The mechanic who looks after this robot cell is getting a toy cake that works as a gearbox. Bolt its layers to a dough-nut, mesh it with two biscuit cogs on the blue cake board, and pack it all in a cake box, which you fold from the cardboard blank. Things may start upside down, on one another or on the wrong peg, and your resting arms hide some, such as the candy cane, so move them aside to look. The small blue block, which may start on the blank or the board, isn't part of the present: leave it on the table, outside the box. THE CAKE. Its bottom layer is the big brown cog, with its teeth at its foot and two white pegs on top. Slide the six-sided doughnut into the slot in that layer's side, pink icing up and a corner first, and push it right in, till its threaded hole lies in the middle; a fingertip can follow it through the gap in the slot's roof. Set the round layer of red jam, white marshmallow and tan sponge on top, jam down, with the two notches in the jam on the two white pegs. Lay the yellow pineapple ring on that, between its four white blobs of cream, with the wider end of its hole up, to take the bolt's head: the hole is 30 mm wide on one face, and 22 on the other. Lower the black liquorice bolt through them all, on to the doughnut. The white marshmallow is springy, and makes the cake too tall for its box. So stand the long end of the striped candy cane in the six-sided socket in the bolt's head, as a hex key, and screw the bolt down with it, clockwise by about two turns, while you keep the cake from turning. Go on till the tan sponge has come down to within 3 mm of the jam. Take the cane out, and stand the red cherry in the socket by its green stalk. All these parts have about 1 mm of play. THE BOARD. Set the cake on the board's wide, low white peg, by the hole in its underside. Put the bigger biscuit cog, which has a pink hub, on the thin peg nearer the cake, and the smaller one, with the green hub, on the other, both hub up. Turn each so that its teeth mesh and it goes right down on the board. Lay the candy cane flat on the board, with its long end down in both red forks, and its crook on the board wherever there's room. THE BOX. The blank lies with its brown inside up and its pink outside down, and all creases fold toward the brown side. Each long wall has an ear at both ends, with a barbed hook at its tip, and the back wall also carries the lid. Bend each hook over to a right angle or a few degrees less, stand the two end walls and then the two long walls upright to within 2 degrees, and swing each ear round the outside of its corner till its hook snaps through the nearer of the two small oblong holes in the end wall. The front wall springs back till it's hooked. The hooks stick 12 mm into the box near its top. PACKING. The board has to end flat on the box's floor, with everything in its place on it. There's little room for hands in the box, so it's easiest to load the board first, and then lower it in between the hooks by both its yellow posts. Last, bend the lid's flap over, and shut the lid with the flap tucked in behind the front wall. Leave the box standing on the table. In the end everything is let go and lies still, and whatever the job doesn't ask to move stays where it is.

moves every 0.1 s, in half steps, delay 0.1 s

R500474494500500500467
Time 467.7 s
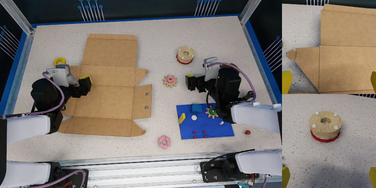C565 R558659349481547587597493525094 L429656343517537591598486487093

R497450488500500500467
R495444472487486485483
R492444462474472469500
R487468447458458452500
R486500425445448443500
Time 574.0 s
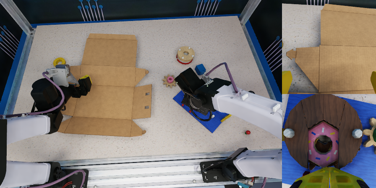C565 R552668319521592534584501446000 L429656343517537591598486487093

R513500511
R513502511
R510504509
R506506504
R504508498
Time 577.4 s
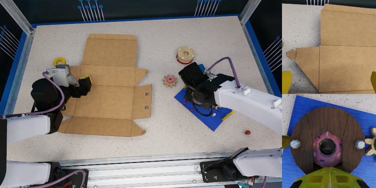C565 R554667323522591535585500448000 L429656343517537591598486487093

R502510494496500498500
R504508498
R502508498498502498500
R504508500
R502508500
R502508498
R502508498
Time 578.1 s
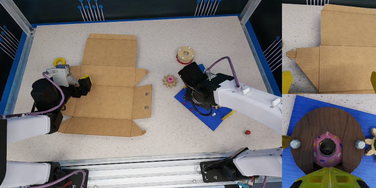C565 R554667323522591535585499448000 L429656343517537591598486487093

R502508498
R502508496
R502508496
R502508496
R502508496
R502504494
R500500494500500502500
R497502488
R493504484498496502500
R493504482
R491506480498494500500
R491510480496494500500
R495510480
R495510480
R495510480
R495510480
R495510480
R495508484
R497504488
R497502490
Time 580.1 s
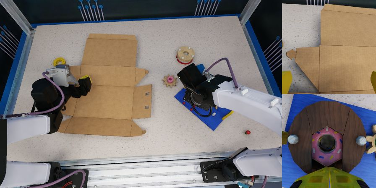C565 R554668322522591534586498449000 L429656343517537591598486487093

R497502490
R497502490
R500502492498500500500
R500502496
R502502500498502500500
R502502502
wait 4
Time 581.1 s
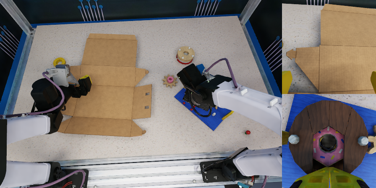C565 R554668323522591535586499449000 L429656343517537591598486487093

R502498502498504500500
R504496506
R505494510
R507492512500506502500
R507492512500506502500
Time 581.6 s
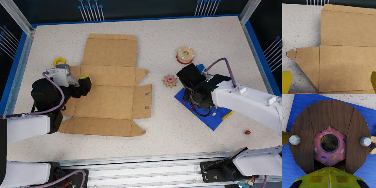C565 R553669323522591534586499449000 L429656343517537591598486487093

R506494508
R504494506
R504494506
R504494506
R504494506
R504494506
R504494506
R502494504
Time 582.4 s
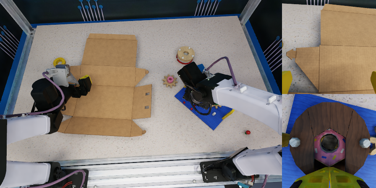C565 R554668324522592534585499447000 L429656343517537591598486487093

R502496502
hold
hold
R496468492
R491440486
R488422497500492500500
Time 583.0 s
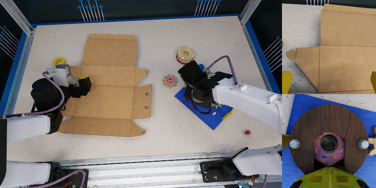C565 R554667324522592533585499447000 L429656343517537591598486487093

R486414507500486502500
R488428539492456502500
R487446563482426503500
R491464591476406503500
R485484601470390502500
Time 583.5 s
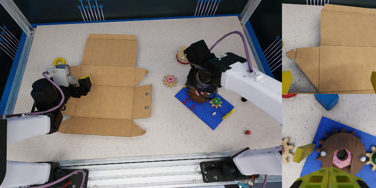C565 R553653334514593535593500462000 L429656343517537591598486487093

R473496603474382503500
R467498602482376507500
R467502600496376508500
R467506600507376512500
R465512600515378515500
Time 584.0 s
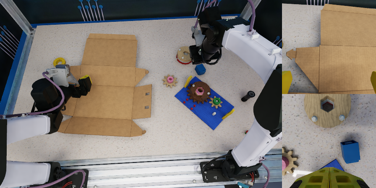C565 R553652358496596527598499518000 L429656343517537591598486487093

R463514602519378517500
R464516582519394517500
R465518562517410515500
R465518530511438513500
R467520512505460510500
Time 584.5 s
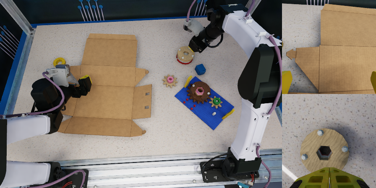C565 R552657380473593526567499575000 L429656343517537591598486487093

R472524497501476510500
R476524497500486508500
R478518497500490508500
R478516495500492508500
R478516495498494508500
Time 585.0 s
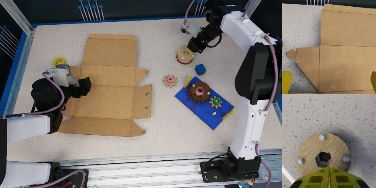C565 R551660380469592523558499582000 L429656343517537591598486487093

R478514497498494508500
R478512497500494508500
R478512499500494508500
R478512497500494508500
R478512499501494510500
R478512499501494510500
R480512497500494508500
R480512499500494508500
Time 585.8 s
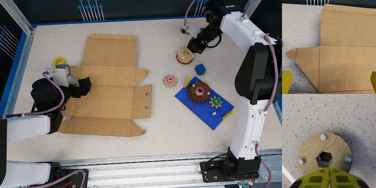C565 R550660380469592523557499582000 L429656343517537591598486487093

R480512499500496508500
R480512499500496508500
R480512499500496508500
R480512499500496508500
R480512499500496508500
R480512497500496508500
R482510499500496508500
R484504501500496506500
R486500501
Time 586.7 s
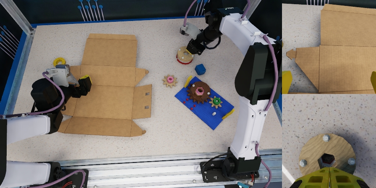C565 R550662380467592522557500582000 L429656343517537591598486487093

R488500501
R488502501
R488502501
R488502501
R488502501
R490502501500498502540
R490502501500498502540
R494502500500498502540
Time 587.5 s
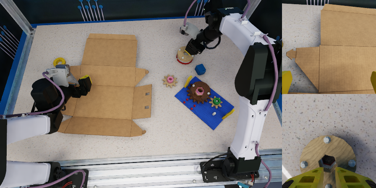C565 R549662380466591522557501582014 L429656343517537591598486487093

R494502500500498502540
R494500500500498502540
R494500500500498500528
R496500500500498500512
R496500500
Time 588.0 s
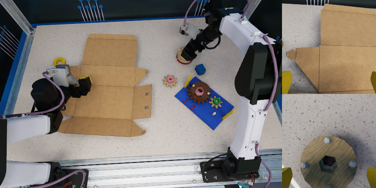C565 R549662380465591522556501583088 L429656343517537591598486487093

R496500502
R496500500
R496500500
R496498502
R496498502
R496498502
R496498502
R496496502
R496496502
R496496502
R496496502
R498496502
R498496502
R498496502
R498496502
R498496502
R498496502
R500496502
R498496502
R498496502
R500496502
R500496502
R500496502
R500496502
R498496502
R500496502
hold
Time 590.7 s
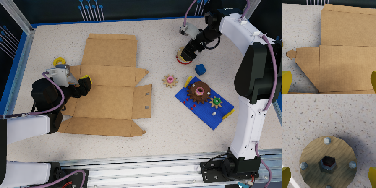C565 R549662380465591522556501583092 L429656343517537591598486487093

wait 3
R498508498
R496514498
R498516498
R496522498500498500500
R496526498
R496530496
R496530492
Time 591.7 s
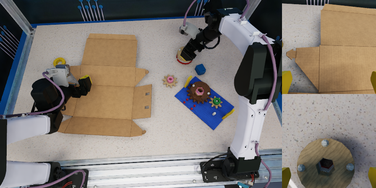C565 R549662381465591523556500583092 L429656343517537591598486487093

R496526492
R496520492
R498518492
R496516492
R495518490
R497518490
R497518490
R497516490
R495516490
R495516490
R495516490
R497516490
R497516490
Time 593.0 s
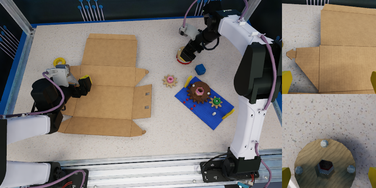C565 R549664381465591523556500583092 L429656343517537591598486487093

R498512492
R496510494
R496510494
R496510494
R496510494
R496510494
R496510494
R498510494
R498510494
R496510494
R496510494
R496510494
R498510494
R498510494
R498508494
R496508494
R496508494
R498508494
R498508494
R496508494
R496506496
R498506496
R496506496
R496506496
R496506496
R498506496
R496506496
R498506496
R498512496
R498518496
R498520496
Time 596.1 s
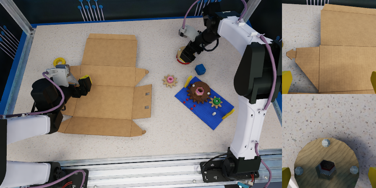C565 R549666380465591523555500583092 L429656343517537591598486487093

R498522496
R498524498
R498522498
R498518500
R498510500
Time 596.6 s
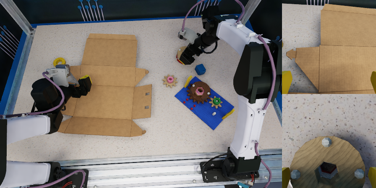C565 R549669380465591522555501583092 L429656343517537591598486487093

R498506498
R498506498
R498506496
R498504496
R498504496
R498504496
R498504496
R498504496
R498504496
R498504496
R498504496
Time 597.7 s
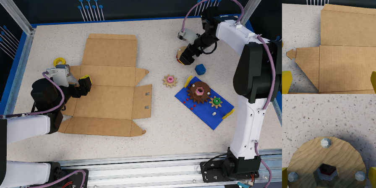C565 R549670380465591522555501583092 L429656343517537591598486487093

hold
hold
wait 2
R500498500500498500494
R500498500500498500494
R500498500500498500488
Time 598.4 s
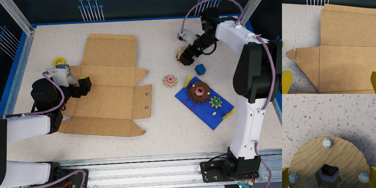C565 R548670380465591522555501583089 L429656343517537591598486487093

R500498500500500500488
R500498500500500500488
R500498502500500500488
R500498500500500500494
R500498500500500500494
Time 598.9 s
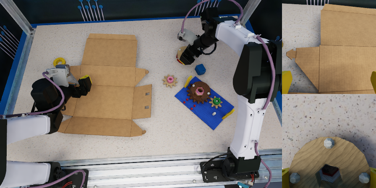C565 R548670380465591522555501584080 L429656343517537591598486487093

R500498500500500500494
R500498500500500500504
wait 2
R500470500
R500442500
R500398502504500502500
R500362504510500501500
R502344494514500503500
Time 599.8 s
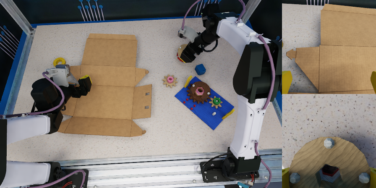C565 R548665381465591522555501584080 L429656343517537591598486487093

R503330482514500503500
R511334447512516503500
R518338421510532501500
R530370380502554500500
R539402360496570496500
